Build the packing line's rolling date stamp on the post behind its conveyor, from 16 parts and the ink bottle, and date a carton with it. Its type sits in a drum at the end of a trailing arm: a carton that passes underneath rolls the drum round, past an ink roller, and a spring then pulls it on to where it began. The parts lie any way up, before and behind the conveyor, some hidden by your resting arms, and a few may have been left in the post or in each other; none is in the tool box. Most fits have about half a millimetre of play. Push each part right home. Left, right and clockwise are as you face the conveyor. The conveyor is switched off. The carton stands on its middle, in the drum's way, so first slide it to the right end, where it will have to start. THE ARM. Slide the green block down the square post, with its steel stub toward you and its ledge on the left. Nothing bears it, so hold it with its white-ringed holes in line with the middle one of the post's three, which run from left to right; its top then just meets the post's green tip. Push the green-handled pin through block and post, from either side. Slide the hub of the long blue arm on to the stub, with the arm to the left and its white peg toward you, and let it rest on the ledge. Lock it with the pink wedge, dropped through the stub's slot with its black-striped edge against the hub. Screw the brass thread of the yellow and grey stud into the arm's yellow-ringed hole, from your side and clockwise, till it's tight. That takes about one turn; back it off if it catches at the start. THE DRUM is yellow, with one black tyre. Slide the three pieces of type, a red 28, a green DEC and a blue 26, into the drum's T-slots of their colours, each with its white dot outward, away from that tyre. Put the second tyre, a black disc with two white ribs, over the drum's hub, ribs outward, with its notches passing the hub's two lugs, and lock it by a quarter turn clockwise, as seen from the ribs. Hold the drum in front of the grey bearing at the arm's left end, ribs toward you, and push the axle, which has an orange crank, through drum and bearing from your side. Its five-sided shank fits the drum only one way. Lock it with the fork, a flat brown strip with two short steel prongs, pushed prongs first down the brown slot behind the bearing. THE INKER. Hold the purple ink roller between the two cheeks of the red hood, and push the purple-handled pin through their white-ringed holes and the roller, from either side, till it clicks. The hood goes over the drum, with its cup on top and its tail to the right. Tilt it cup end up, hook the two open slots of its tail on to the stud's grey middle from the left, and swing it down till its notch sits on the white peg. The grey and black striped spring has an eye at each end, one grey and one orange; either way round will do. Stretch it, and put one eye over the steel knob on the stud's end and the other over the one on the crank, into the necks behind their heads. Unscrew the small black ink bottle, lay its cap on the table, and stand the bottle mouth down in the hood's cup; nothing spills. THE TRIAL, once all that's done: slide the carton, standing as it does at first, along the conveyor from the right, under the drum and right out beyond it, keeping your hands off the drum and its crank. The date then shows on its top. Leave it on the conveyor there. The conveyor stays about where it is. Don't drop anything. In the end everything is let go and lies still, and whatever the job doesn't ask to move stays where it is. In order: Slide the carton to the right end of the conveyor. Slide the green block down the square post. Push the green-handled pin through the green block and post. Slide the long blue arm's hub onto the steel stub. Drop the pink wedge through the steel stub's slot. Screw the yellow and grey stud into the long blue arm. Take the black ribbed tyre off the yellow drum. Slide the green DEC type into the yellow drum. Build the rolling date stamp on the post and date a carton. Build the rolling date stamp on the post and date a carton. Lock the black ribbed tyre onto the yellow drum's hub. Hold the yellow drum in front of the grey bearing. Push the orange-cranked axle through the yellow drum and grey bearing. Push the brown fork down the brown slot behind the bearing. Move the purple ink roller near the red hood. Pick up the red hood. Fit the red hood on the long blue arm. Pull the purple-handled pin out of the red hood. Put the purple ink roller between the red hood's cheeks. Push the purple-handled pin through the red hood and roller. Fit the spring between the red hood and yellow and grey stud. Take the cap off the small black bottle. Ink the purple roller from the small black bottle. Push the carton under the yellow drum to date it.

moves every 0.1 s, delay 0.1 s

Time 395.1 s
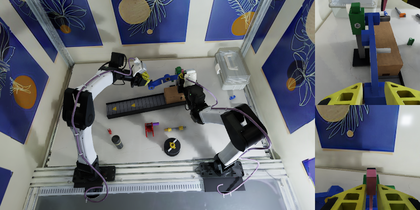C557 R526676411480499598598501520009 L483689412587546518520500402021

R499502500
R499502500
R499502500
R499502500
R499502500
R499502500
R499502500
R499502500
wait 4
R500504500
R500507500
R501507500
R501507499500500499491
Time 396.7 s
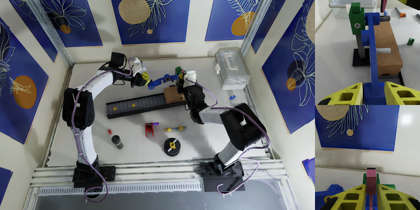C557 R526678411480500598598500520009 L483689412587546518520500402021

R502506499
R502504499
R502501499
R502501499
